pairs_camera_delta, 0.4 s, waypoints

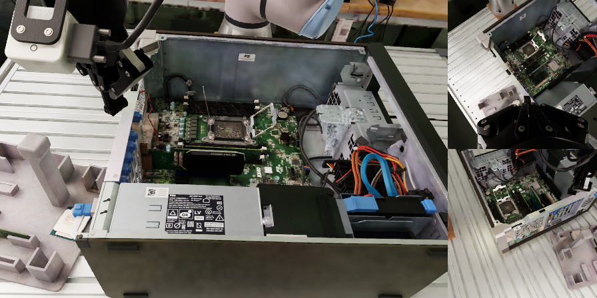R -130 -57 403, -4 63 77, 81 48 -35, 1. Camera 492, 8 -67 -73

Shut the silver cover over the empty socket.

position x=+138 y=-46 z=+65 rotation rx=-3.9 ry=+16.0 rz=+20.4 grip=-1
